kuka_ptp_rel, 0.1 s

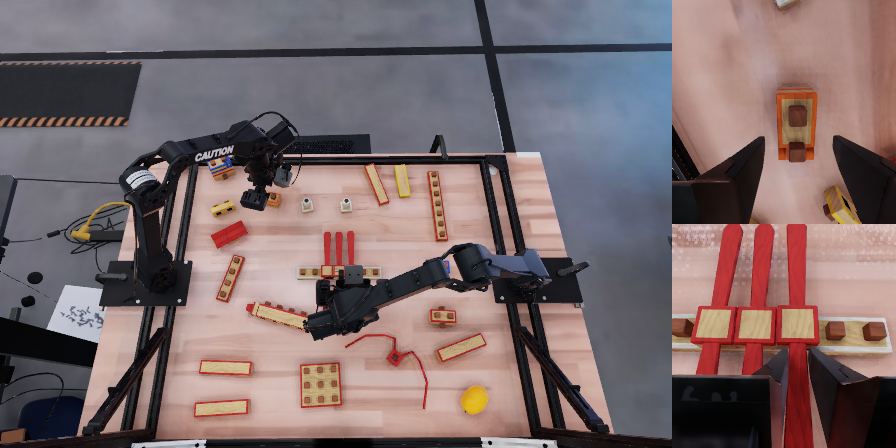R joints 15 139 111 -73 39 109, -8 -28 38, 65 0 -76, 0 -100 0, 13. L joints 44 112 81 -60 0 58, 246 206 60, 0 0 -100, -97 25 0, 49. Camera -301 15 1024, 42 0 -91, -1 -100 0

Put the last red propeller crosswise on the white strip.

R: PTP_REL {A1 0.02, A2 0.34, A3 0.29, A4 -0.30, A5 -0.12, A6 -0.10}
R: GRIP(0.0)
L: GRIP(49.5)
